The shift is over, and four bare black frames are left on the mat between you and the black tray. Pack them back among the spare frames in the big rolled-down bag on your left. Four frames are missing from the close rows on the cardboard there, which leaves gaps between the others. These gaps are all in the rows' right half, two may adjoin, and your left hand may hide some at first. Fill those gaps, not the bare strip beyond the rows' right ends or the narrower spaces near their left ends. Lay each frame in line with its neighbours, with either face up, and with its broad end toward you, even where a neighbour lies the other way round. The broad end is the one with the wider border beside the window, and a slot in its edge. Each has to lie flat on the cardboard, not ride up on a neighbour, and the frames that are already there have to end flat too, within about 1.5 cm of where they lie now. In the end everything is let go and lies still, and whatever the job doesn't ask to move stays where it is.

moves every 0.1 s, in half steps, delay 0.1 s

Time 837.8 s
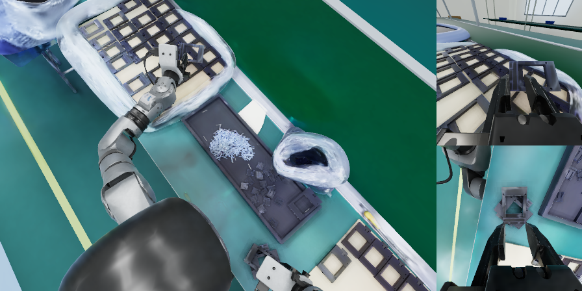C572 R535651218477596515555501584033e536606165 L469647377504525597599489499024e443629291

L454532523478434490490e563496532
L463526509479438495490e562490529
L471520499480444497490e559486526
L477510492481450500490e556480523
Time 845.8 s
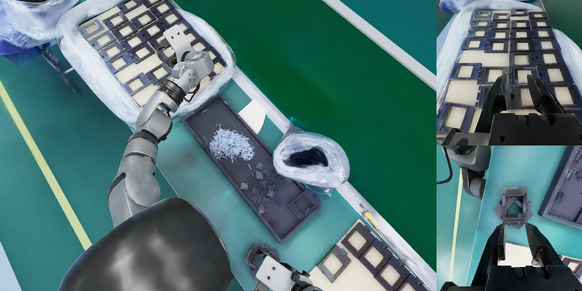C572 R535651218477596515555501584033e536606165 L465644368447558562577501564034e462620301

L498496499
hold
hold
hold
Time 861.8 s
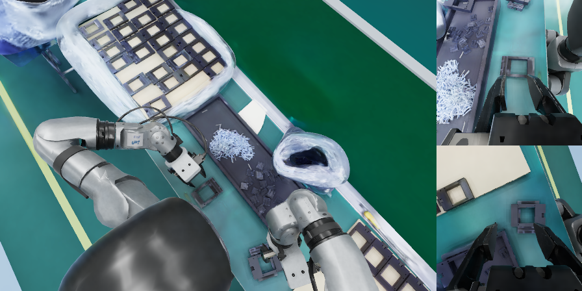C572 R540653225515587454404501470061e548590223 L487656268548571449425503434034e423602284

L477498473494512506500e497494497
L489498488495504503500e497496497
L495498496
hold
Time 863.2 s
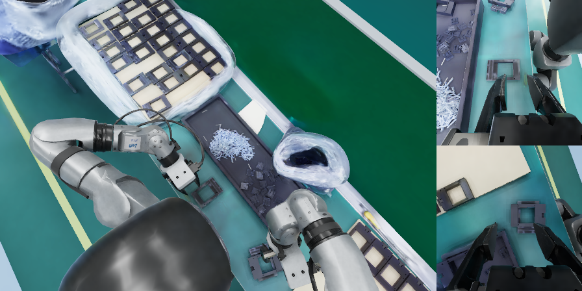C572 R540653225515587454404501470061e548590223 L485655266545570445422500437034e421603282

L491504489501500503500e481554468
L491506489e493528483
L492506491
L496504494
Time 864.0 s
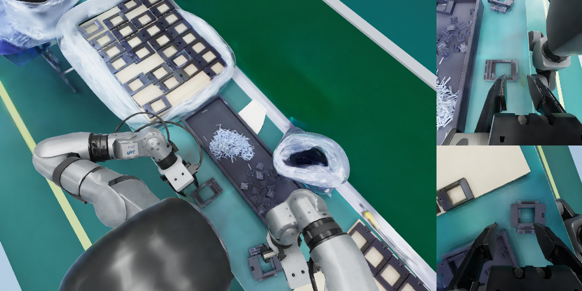C572 R540653225515587454404501470061e548590223 L484656264544571445423499437034e419609278

hold
hold
L506508496
L510518489
L514524484
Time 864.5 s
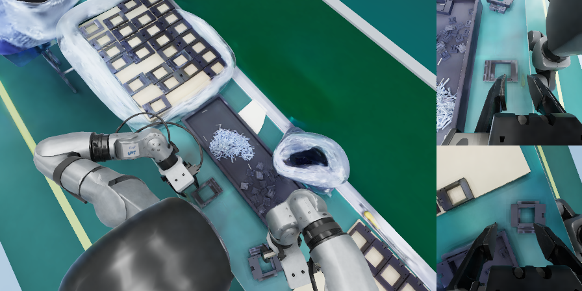C572 R540653225515587454404501470061e548590223 L485657263544571445422500437034e420610279

L513526481
L513528481
L513528481e522500529
L510526482497500501500e522500529
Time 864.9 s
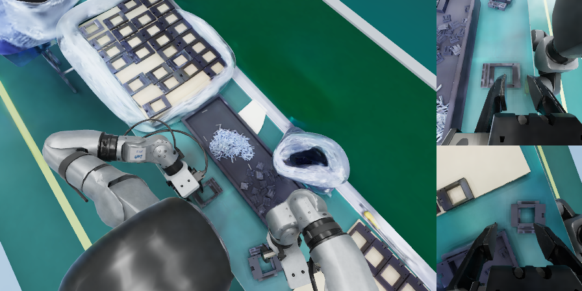C572 R540653225515587454404501470061e548590223 L488661260544571445422501438034e422611283

L502526488
L500526494
L499518497497500501494
L501510498500500500494
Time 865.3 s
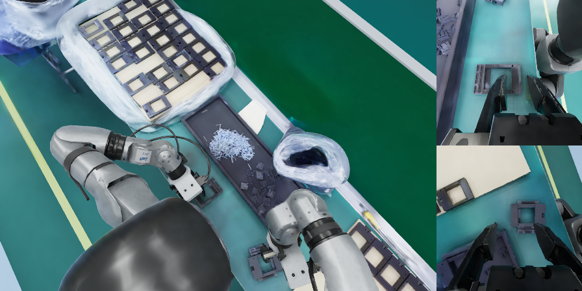C572 R540653225515587454404501470061e548590223 L488665259543571445422499438032e425612285

L501504498500500500468
L500502500500500500471
L500500500500500500484
L500500500500500500485
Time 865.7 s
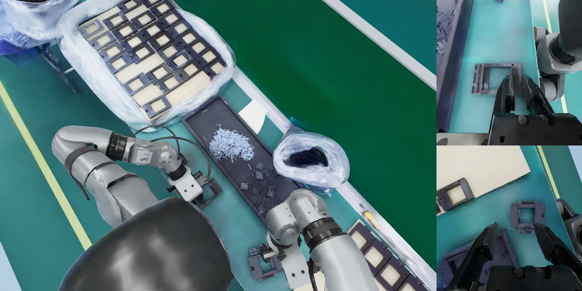C572 R540653225515587454404501470061e548590223 L488666259543571444422499438016e425612285

L500500500500500500485
L500488500
L500476500
L502470501
L501466504e496470501
L494468511e491470495
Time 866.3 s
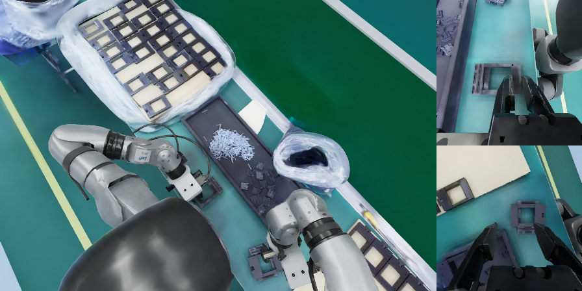C572 R540653225515587454404501470061e548590223 L487662260543572445422499437016e424609285

L493466515
L499464516
L499470515
L496472511
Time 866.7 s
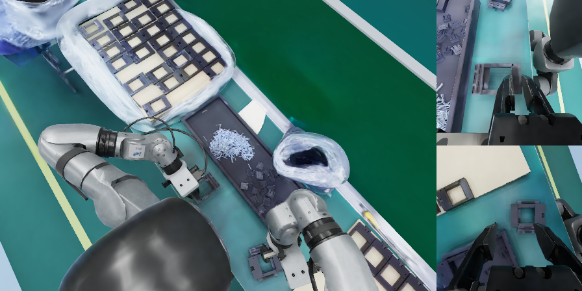C572 R540653225515587454404501470061e548590223 L486657262543572445422499437016e422606283

L494470513
L491468514
L490466516e488484485
L492472512e493482489
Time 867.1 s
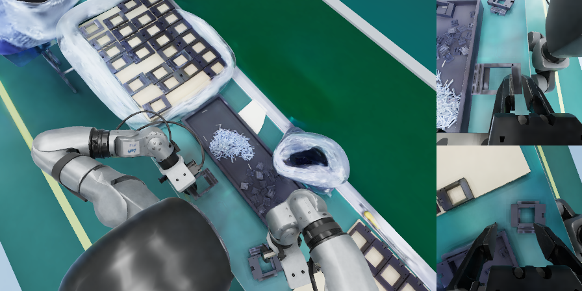C572 R540653225515587454404501470061e548590223 L484653264543572445422499437016e420606280

L497482508
L504492508
L503496505
L501498504
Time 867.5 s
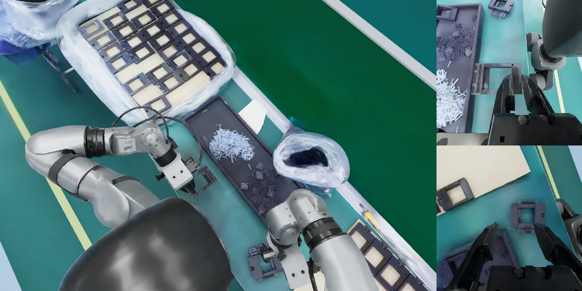C572 R540653225515587454404501470061e548590223 L484651265543572445421500438016e419604279

hold
hold
hold
hold
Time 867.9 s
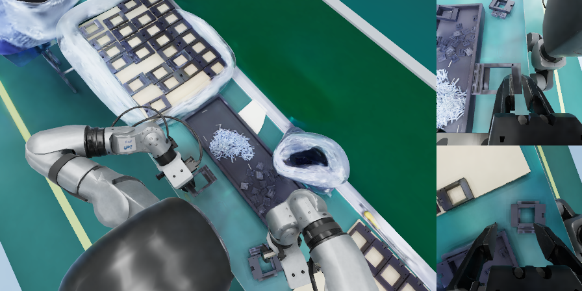C572 R540653225515587454404501470061e548590223 L484651265543571445422500438016e419604279

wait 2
L503500505501498498490e498502499
L511500518508494496490e499506497
L522500541518486491490e499514497
L534498568529476484490e497520495
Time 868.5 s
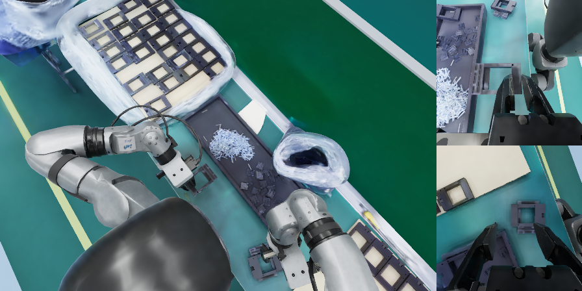C572 R540653225515587454404501470061e548590223 L486650269549572451425505434016e419606279

L543492597539468479490e498528493
L549480622547460474490e499536496
L550462644553450467490e503544497
L544442663555442462490e508548496
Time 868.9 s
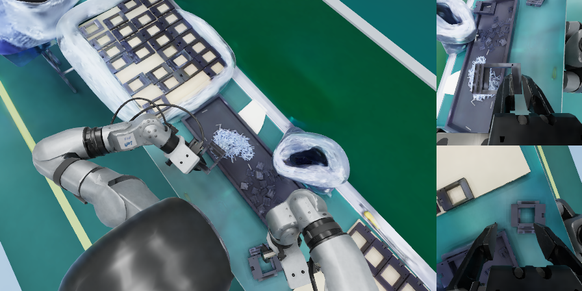C572 R540653225515587454404501470061e548590223 L494647286567571479443532424016e419612278

L531418677557434456490e513554498
L512394688558426452490e520560503
L486374690557418445490e528564505
L454360685552412440490e537566508
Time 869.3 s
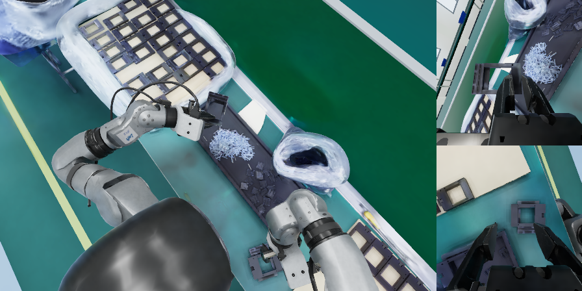C572 R540653225515587454404501470061e548590223 L499630317584545532492567426016e423622278

L418356673545406435490e547564512
L383362657538402433490e558562516
L353380636530400430490e568558519
L333410612521402427490e577552522
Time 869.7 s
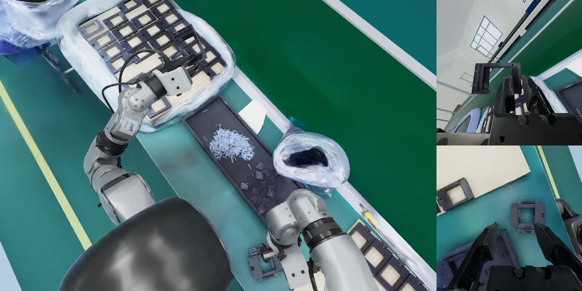C572 R540653225515587454404501470061e548590223 L483606345560499580558569457016e433634280

L322446588510404427490e585544523
L326486564499408428490e591534525
L340524541488412430490e595522524
L364558521478420433490e596512522
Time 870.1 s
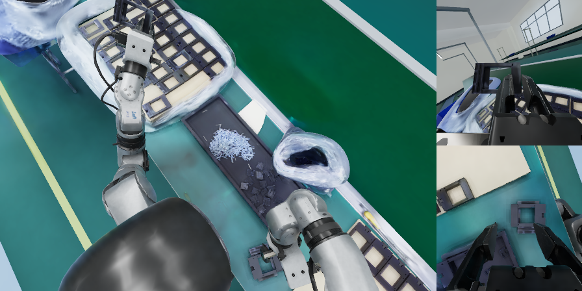C572 R540653225515587454404501470061e548590223 L453602359504484599595531502016e449641283

L396584507471428437490e597502520
L430600493464438444490e595494518
L465606484460448449490e592484514
L495604477458458456490e587478511
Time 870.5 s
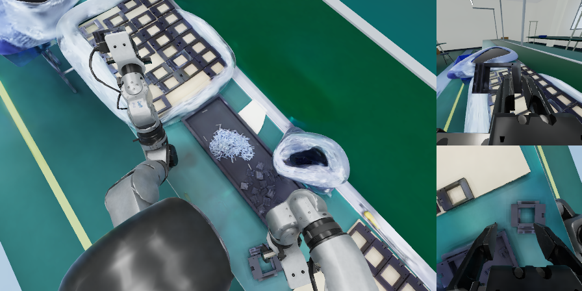C572 R540653225515587454404501470061e548590223 L438620359463513592593497538016e466641286

L520592473460468463490e580474508
L534578469462476468490e570470505
L544560471465482473490e560468503
L547542474470488481490e552470503
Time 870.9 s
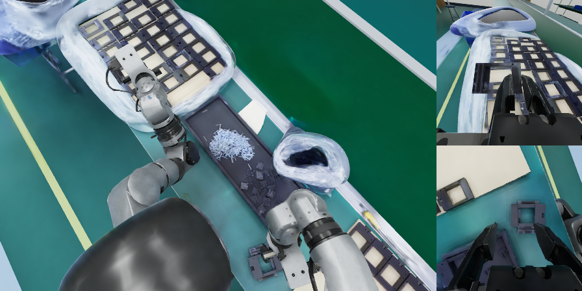C572 R540653225515587454404501470061e548590223 L442639353455545577582488556016e479638287

L546526477475494487490e542472501
L537510483484498492490e532478500
L528494493493500496490e520484503
L519484500e512490502
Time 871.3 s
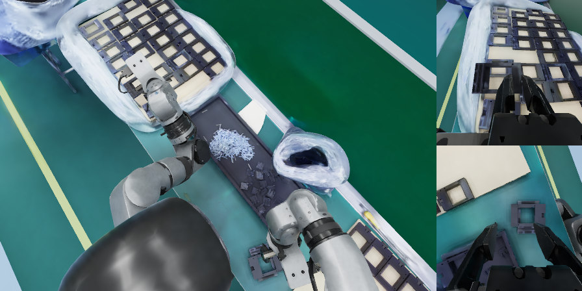C572 R540653225515587454404501470061e548590223 L447646349456560567579490561016e485634286

L515478507
L514474509506502502490
L513474511506504502490
L511472510508504503490
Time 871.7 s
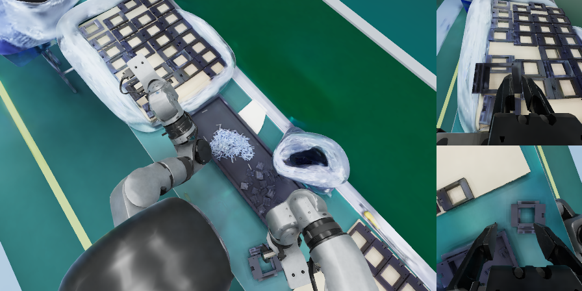C572 R540653225515587454404501470061e548590223 L447647348456561566578491561016e486634286

L511472510507504504490
L509476510507502504490
L506482506
L501490503
